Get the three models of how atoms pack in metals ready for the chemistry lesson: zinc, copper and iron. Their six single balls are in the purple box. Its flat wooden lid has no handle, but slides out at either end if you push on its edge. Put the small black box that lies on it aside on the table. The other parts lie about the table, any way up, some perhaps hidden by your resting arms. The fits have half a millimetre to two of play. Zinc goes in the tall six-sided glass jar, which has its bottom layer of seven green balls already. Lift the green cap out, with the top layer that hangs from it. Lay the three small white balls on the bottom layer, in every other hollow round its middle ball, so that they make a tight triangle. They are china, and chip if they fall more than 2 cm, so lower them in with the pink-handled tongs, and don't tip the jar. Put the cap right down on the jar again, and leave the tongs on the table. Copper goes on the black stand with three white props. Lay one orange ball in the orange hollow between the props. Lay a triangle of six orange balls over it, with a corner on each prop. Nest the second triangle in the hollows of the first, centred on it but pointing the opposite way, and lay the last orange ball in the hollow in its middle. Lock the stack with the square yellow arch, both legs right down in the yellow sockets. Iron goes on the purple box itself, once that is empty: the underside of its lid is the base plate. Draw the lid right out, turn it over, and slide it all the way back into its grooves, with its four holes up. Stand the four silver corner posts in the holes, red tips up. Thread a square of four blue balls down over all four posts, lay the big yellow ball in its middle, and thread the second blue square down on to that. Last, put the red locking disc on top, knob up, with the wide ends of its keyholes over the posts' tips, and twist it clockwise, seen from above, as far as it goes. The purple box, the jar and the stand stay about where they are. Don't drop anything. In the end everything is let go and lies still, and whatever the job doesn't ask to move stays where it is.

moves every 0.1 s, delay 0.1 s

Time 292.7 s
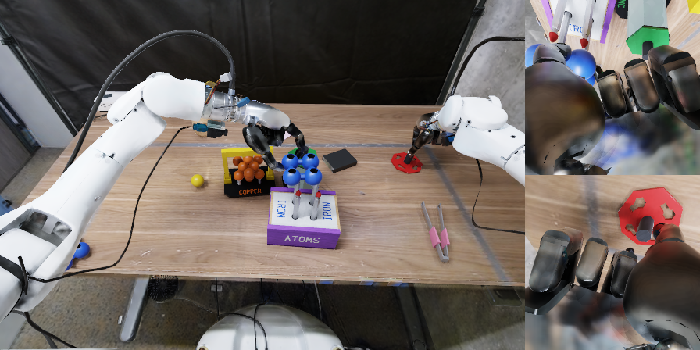C547 R615643409499600500445499417037e608569288 L513607359537586463572499570035e421583291

L508504500500504499490
L508504499500504499490
L508503499500503499490
L508503499500503499490
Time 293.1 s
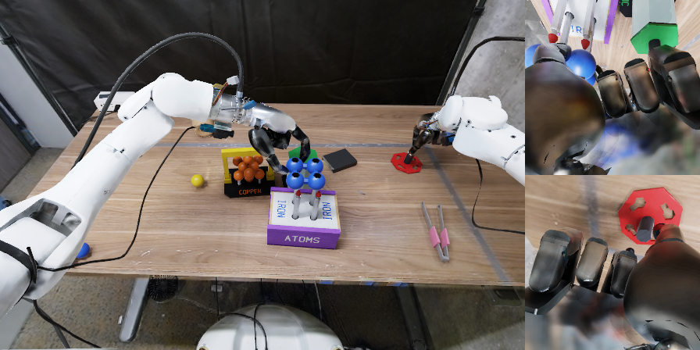C547 R615643409499600500445499417037e608569288 L516609358535585461575499566035e423582294

L508503499500503500490
L507502500
L504500501
hold
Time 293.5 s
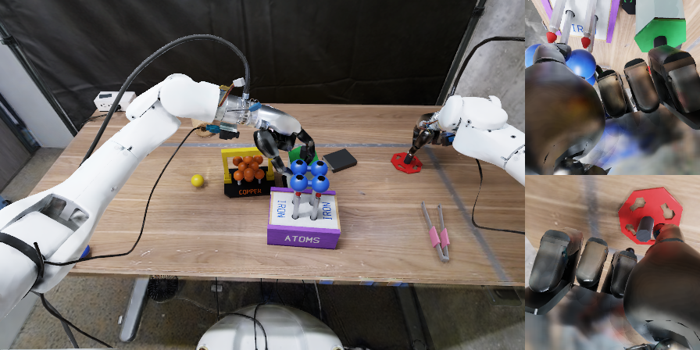C547 R615643409499600500445499417037e608569288 L518610358534585460577500564035e425582295

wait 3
L501500500
L501501499501500499490
L500503499
L499507498
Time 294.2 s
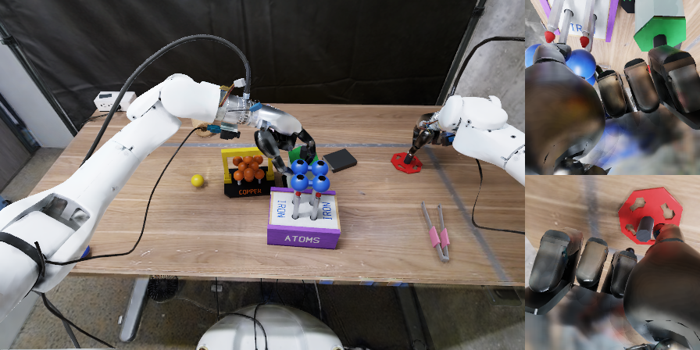C547 R615643409499600500445499417037e608569288 L518610358534586461577498564035e425582295

L499505499
L499506500
L499508500
L499508499
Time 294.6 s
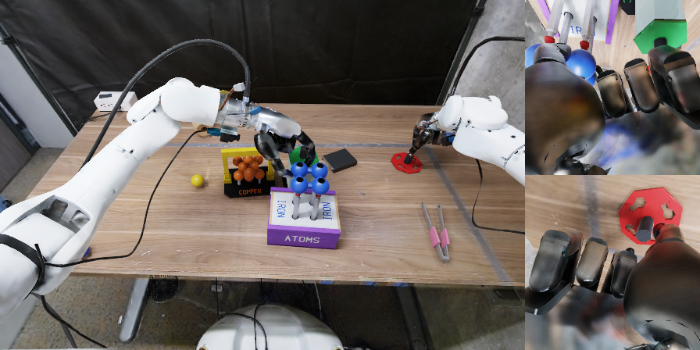C547 R615643409499600500445499417037e608569288 L518612358534586462577498564035e425582295

L500507498
L500507498
L500507499
L500508499
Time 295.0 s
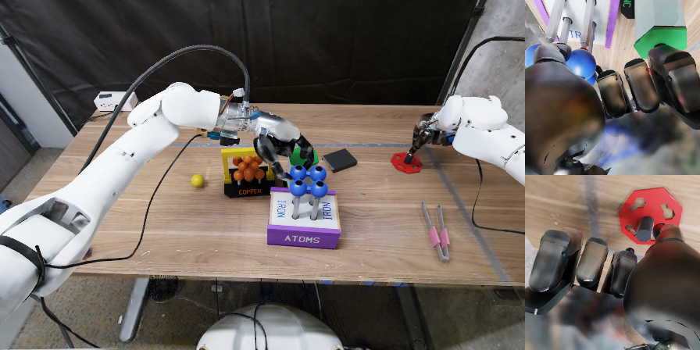C547 R615643409499600500445499417037e608569288 L517614358534586461577498564034e425583294

L501508499
L501507499
L501507498
L500508499
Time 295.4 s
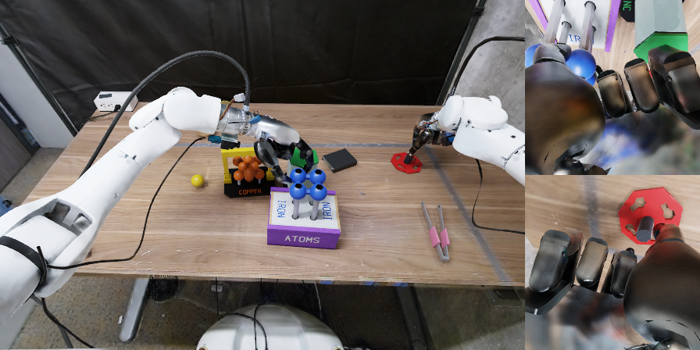C547 R615643409499600500445499417037e608569288 L518617358534586462577498564034e426583294

L500507499
L500507499
L501508499
L500507498
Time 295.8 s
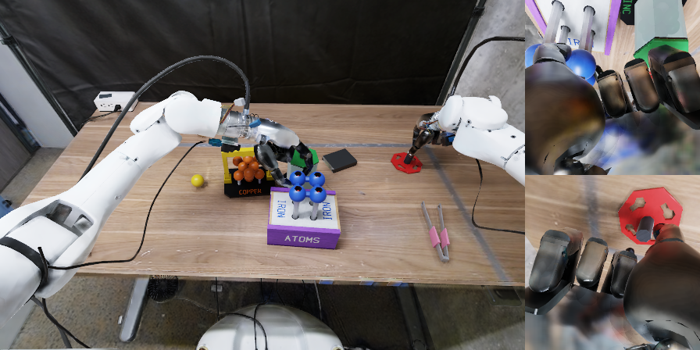C547 R615643409499600500445499417037e608569288 L518619358534586462577498564034e426583294

L500507498
L500508499
L500507499
L501507499
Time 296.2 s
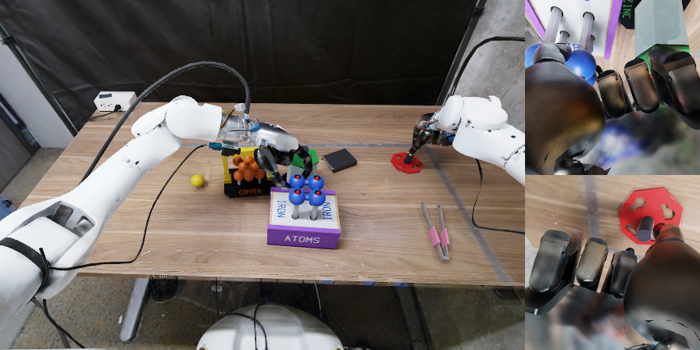C547 R615643409499600500445499417037e608569288 L517622358534586461577498564034e426584294

L501508499
L500507499
L500506499
L500507499
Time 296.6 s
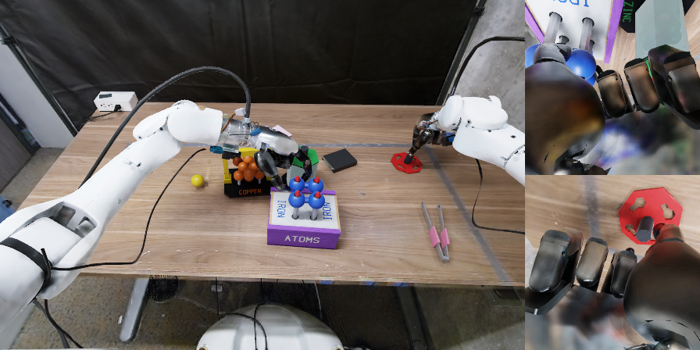C547 R615643409499600500445499417037e608569288 L517624358534586461577498564034e427584294

L501507499
L501507499
L500508499
L500507499
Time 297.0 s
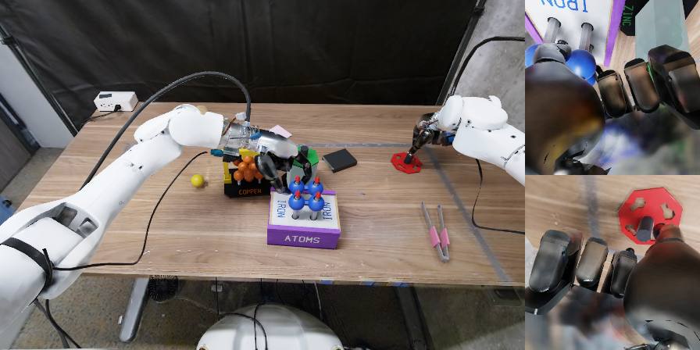C547 R615643409499600500445499417037e608569288 L517627358534586461577498564034e427584294

L500507499
L501507499
L500506499
L500506499
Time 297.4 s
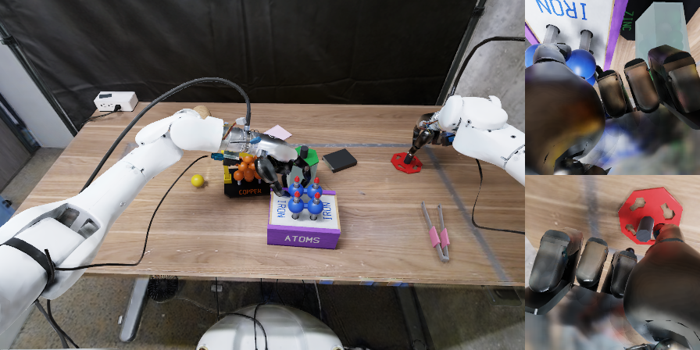C547 R615643409499600500445499417037e608569288 L518629358534586461577498564034e428584294

L500507499
L501507499
L500507499
L500508499
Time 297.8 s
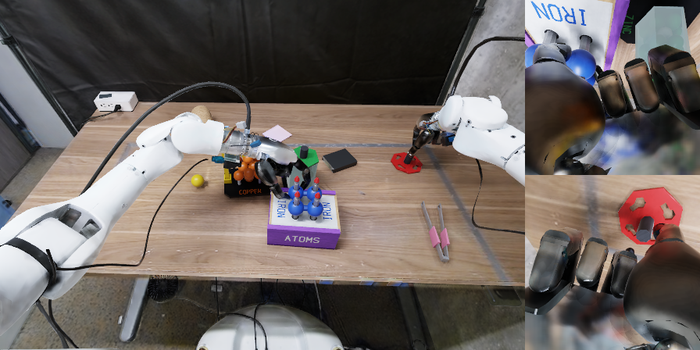C547 R615643409499600500445499417038e608569288 L518632358535586461577498564034e428584294

L500507499
L500507499
L500507499
L500506499
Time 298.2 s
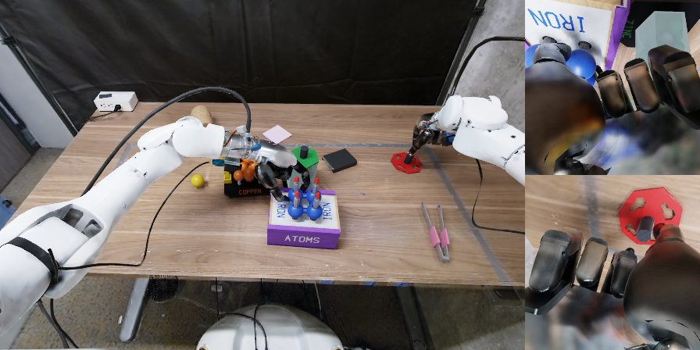C547 R615643409499600500445499417038e608569288 L518634358535585461577498564034e429584295

L501507500
L501508500
L501506500
L500503500
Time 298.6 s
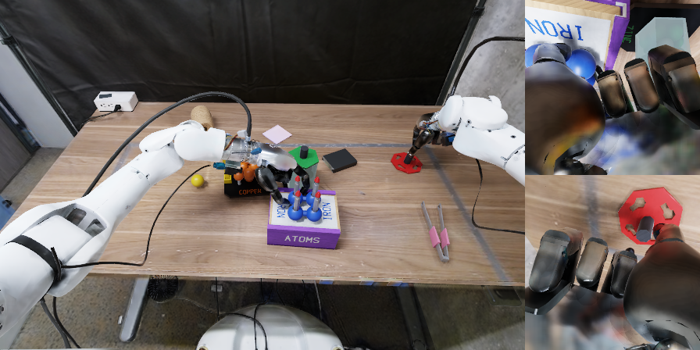C547 R615643409499600500445499417038e608569288 L518636358535585461577498564034e430584295

L500502500
L500502500
L499502500
L499502500
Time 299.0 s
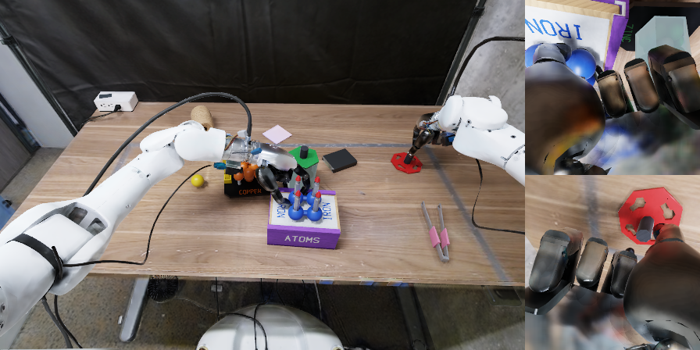C547 R615643409499600500445499417038e608569288 L518636358535585461577498564034e430584296

L499502499
hold
L500501500500500501519
L500501500500500501519
L500501499500500500511
hold
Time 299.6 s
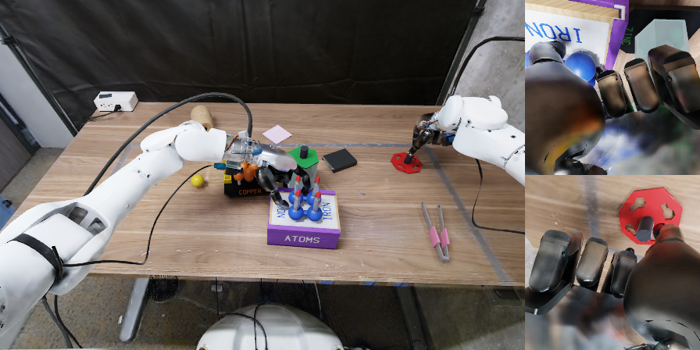C547 R615643409499600500445499417038e608569288 L518637358534586461577499564046e430584295

hold
hold
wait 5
L498491504
L497482507
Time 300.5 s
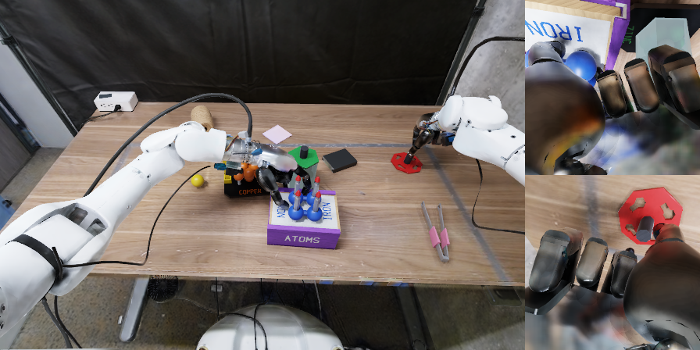C547 R615643409499600500445499417038e608569288 L518636358535585461577498564047e429584295

L494468513501497502500
L492457517502494504500
L484453520503490505500
L476456521504487507500
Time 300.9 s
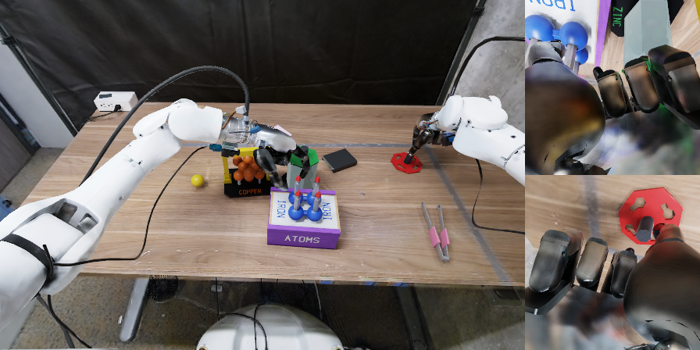C547 R615643409499600500445499417038e608569288 L515620364534587465572500570047e425583294

L469470519504488507500
L468482515503490506500
L465490515502490507500
L478494509501493504500
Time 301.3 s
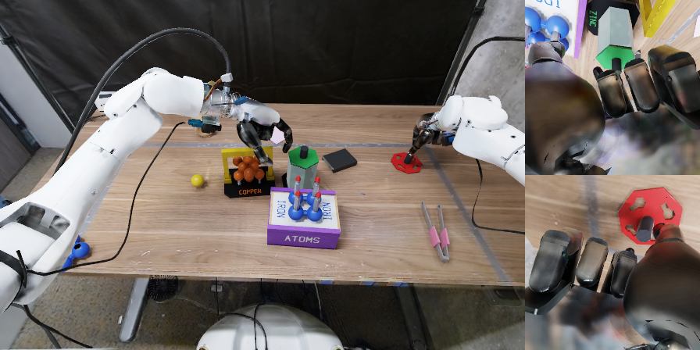C547 R615643409499600500445499417038e608569288 L503611371531591474560502580047e419582291

L477499508501494504500
L470504509501492505500
L462504513502490506500
L475503507501493504500
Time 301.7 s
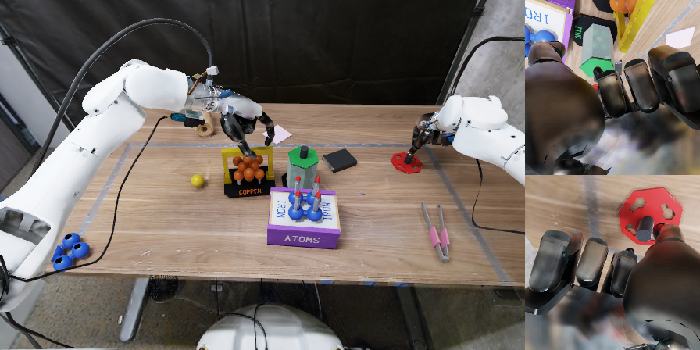C547 R615643409499600500445499417038e608569288 L493610376528594479551503586047e414582288

L476506506501493504500
L471509508502492505500e485497489
L464511510502490506500e483496487
L475508506501494504500
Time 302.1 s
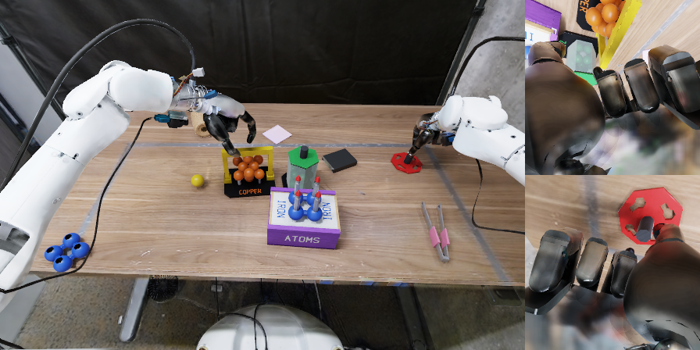C547 R615643409499600500445499417038e608569288 L482612379525596485541504591047e410581284

L477510505501494503500
L471513507501492505500
L464516508501490506500
L477510505501493503500
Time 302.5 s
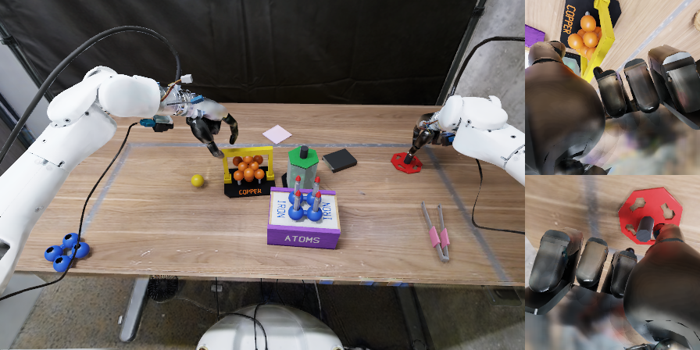C547 R615643409499600500445499417038e608569288 L472616382520597489532504595047e406581280

L479513504501493503500
L474517505502492505500
L467521506502490506500
L479514503500494503500
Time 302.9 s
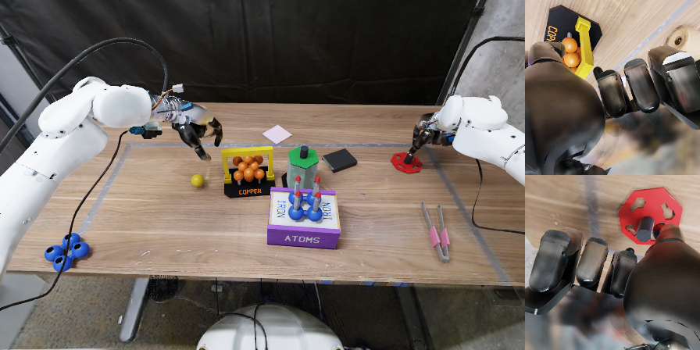C547 R615643409499600500445499417038e608569288 L462622385516599494521502598047e404582276

L481517502500494503500
L477521505502492505500
L475525504501491505500
L483519501500494503500
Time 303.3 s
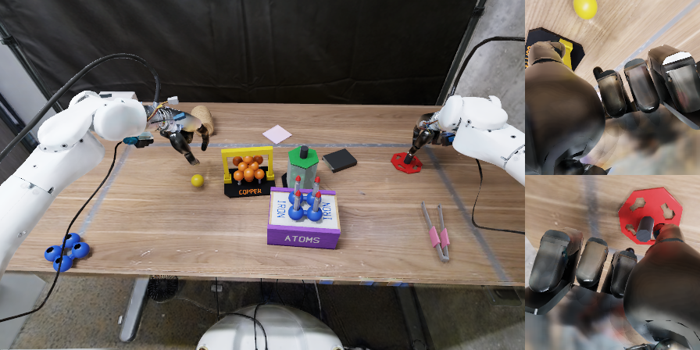C547 R615643409499600500445499417038e608569288 L454628387511599498511501599047e403583273

L490518500500495502500
L493519500500496502500
L496519499500497502500
L497516499500497501500
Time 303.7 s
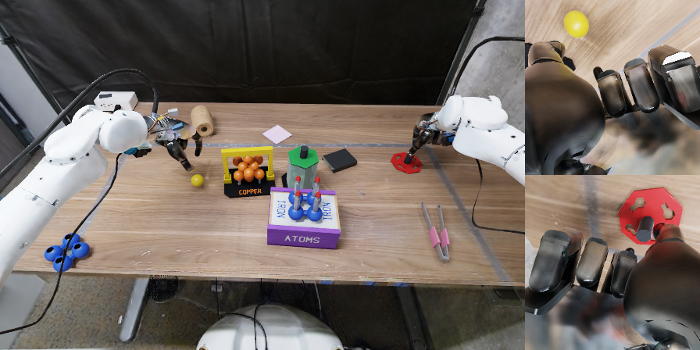C547 R615643409499600500445499417038e608569288 L450634388508600499506500600047e404584270

L498513499
L498511500500498501500
L498510500
L499509500500498501500
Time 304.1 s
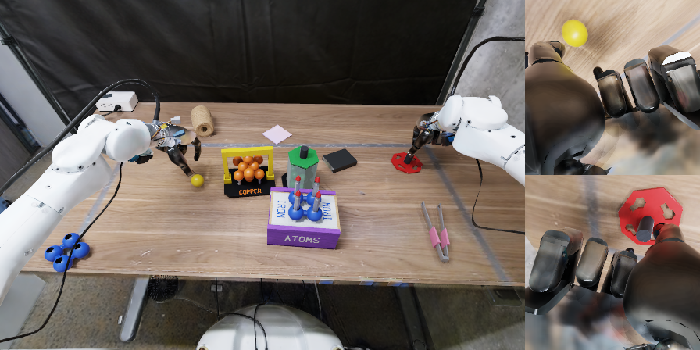C547 R615643409499600500445499417038e608569288 L450638388507600500503499600047e404585269

L498510500
L499509499
L499506499
L500503499
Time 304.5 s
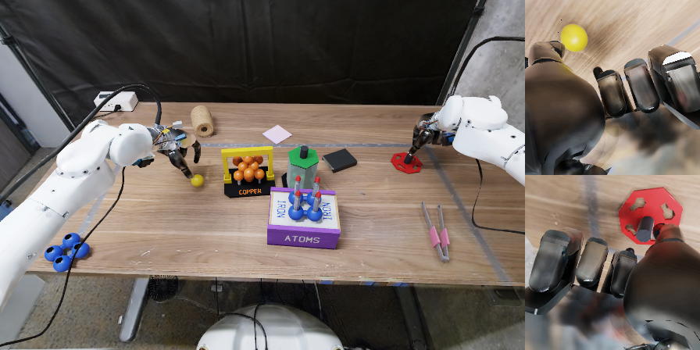C547 R615643409499600500445499417038e608569288 L449640388506600501502499600047e405586269

hold
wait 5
L499510500500499500500
L499518500
L501520499
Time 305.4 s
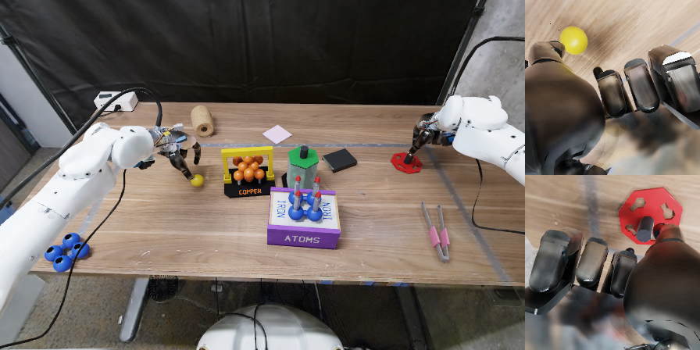C547 R615643409499600500445499417038e608569288 L449644388506600501501499600047e405586269

L501512499
L501508500
L500508500
L501509500
